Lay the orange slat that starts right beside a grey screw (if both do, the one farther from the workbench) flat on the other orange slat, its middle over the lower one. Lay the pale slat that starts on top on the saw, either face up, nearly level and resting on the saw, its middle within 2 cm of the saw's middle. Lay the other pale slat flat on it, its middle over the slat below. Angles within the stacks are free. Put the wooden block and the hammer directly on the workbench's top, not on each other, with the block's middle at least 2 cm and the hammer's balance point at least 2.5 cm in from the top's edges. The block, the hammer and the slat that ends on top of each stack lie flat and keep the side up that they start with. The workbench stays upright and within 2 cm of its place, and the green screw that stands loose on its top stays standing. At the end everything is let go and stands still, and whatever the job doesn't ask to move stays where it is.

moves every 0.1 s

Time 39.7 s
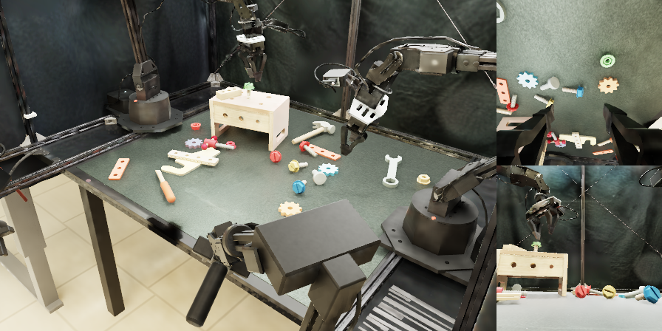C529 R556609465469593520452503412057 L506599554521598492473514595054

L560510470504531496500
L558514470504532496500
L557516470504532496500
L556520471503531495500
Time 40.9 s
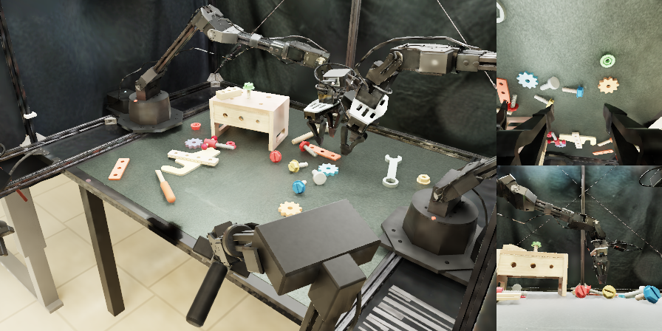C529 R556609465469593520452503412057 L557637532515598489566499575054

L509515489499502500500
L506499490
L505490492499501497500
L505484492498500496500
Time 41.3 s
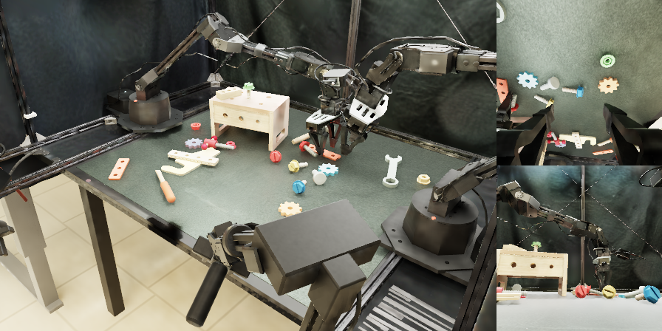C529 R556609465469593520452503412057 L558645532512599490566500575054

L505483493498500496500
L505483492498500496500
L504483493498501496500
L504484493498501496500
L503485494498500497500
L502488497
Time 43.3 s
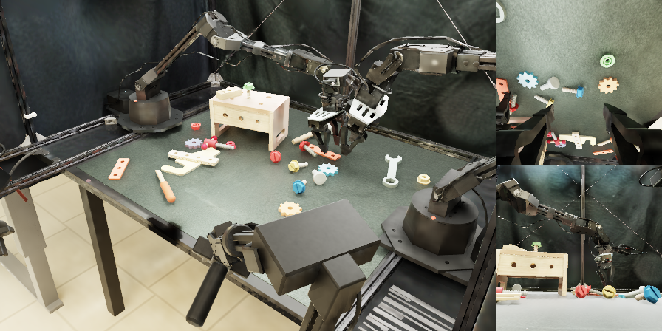C529 R556609465469593520452503412057 L561642529517598487567498575054

L495519503502500503500
L494521503502500503500
L494523503502500504500
L494522503502500504500
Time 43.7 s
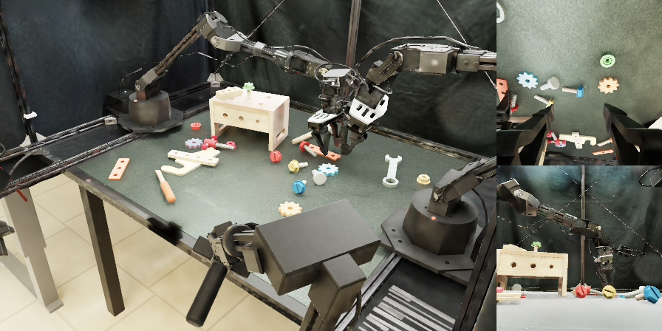C529 R556609465469593520452503412057 L561644529518598487567498575054

L494523502502500504500
L495521502
L495520502
L495521502
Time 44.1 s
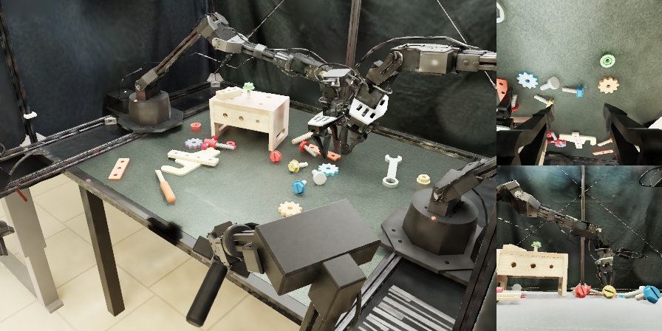C529 R556609465469593520452503412057 L561646529517598487566498575054

L494524503501500503500
L494521503
L494522503501500503500
L500500500500500500500
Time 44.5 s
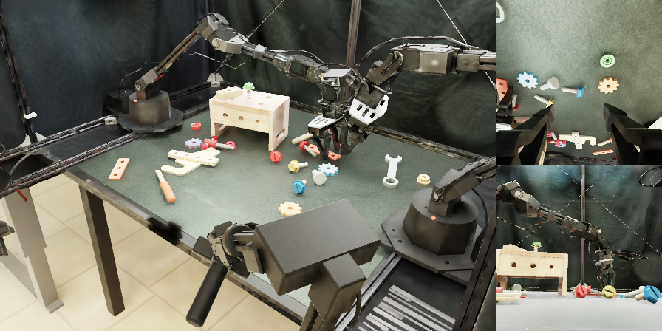C529 R556609465469593520452503412057 L561647529518597486566498575055

L500500500
hold
hold
L498504501500500501460
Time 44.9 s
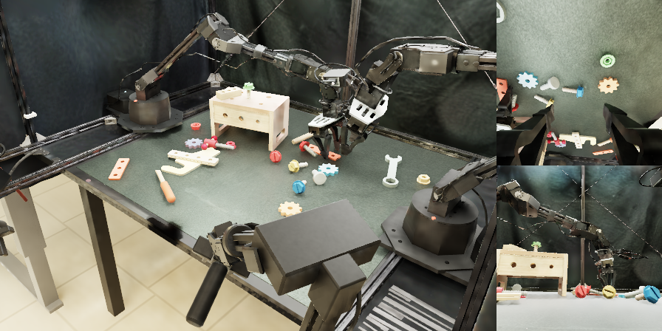C529 R556609465469593520452503412057 L562646529518597486566498575048

L499504501500500500460
L498504501500500501474
L499504502501500501491
L498504503501500501491
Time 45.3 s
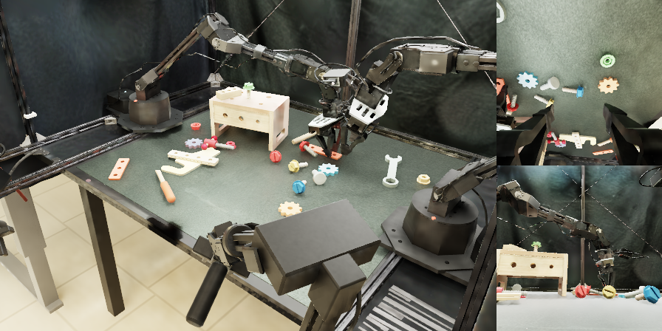C529 R556609465469593520452503412057 L562646528519597486566498575025

L499503502501500501491
L498501502
L499498502
L499491501
L500484501
L502472500
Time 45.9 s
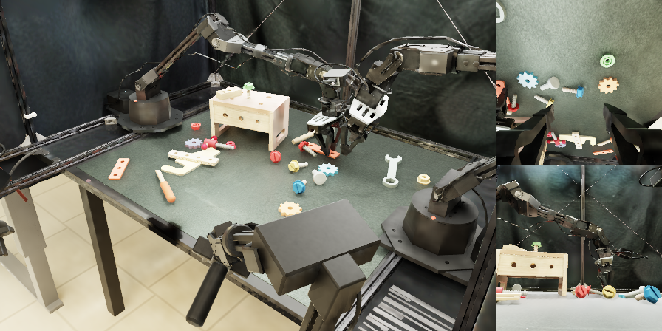C529 R556609465469593520452503412057 L560645529516598488567499575025

L503462499
L504468499499500497490
L504478498498500497490
L504487498
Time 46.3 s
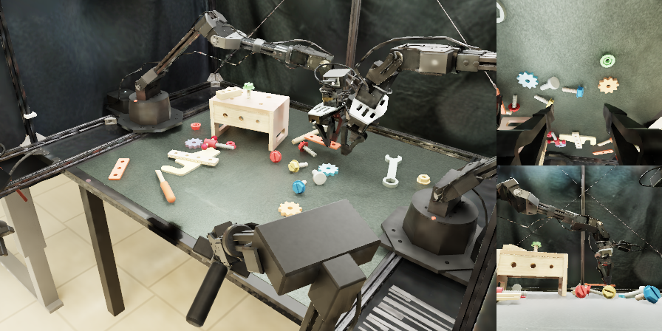C529 R556609465469593520452503412057 L560638529516598487567499575025

L503490498
L504490499
L504490499
L503493498
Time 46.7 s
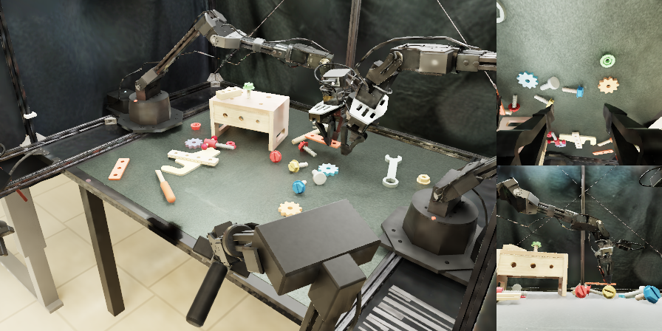C529 R556609465469593520452503412057 L561637529517598486566499575025

L501495499
L501497500
hold
hold
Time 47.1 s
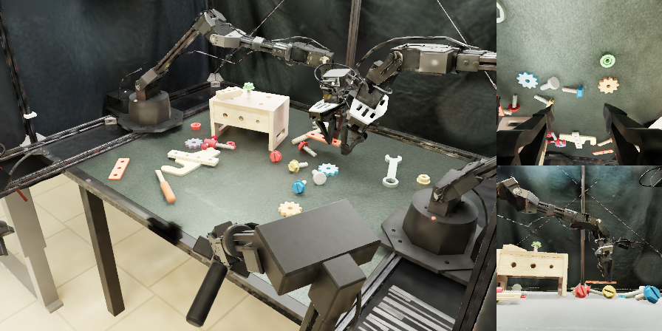C529 R556609465469593520452503412057 L561636528518597486566499575025

hold
L500488500
L500476500
L499454500501503500490
L498438500501505500490
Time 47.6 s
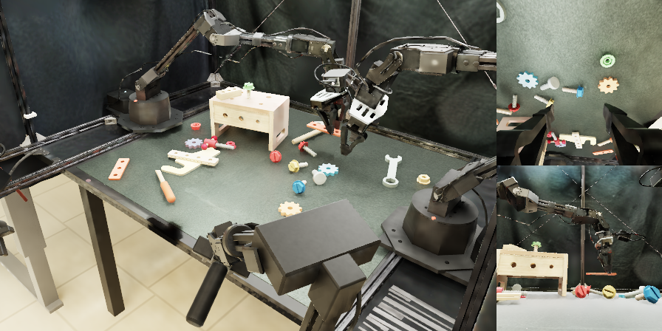C529 R556609465469593520452503412057 L562625528518597486568498574025

L481438497501508500490
L466448495501509501490
L448467490501511501490
L435483484501512502490
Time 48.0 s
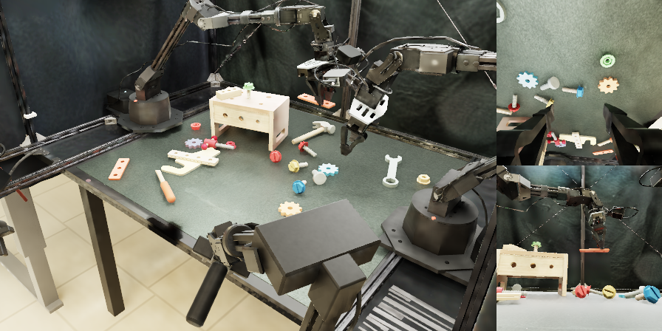C529 R556609465469593520452503412057 L550606528517597485575497566025

L428496482501513502490
L425505483501513502490
L423510485501513502490
L423512485501512503490
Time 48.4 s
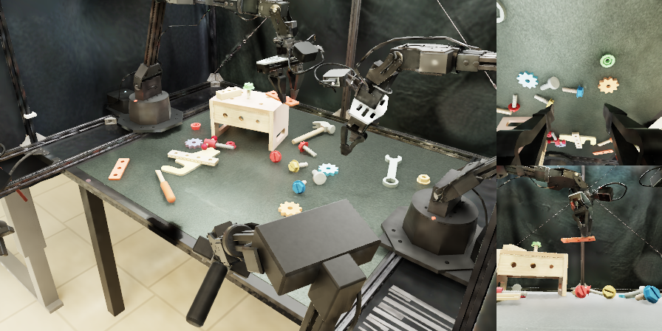C529 R556609465469593520452503412057 L525603522515597482584497554025

L423516486502512503490
L422519486502513503490
L422523486503513503490
L423525487503512503490
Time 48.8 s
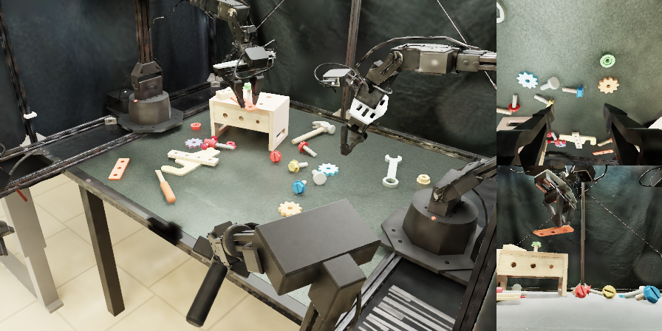C529 R556609465469593520452503412057 L502605517512597480591497542025

L423529488503512503490
L424531489503513503490
L425534489504512503490
L425535490504512503490
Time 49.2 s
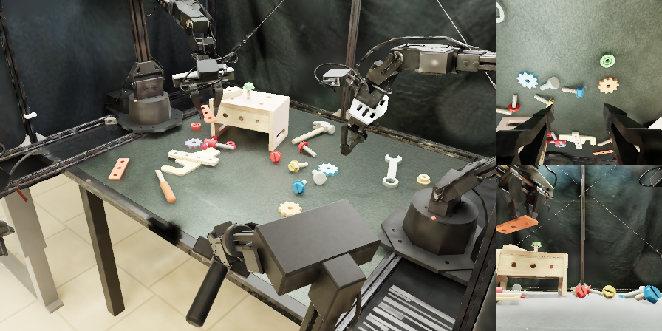C529 R556609465469593520452503412057 L473611511509597478596497527025

L424535490504513503490
L425535491504513503490
L425535491505513502490
L425534492505512502490
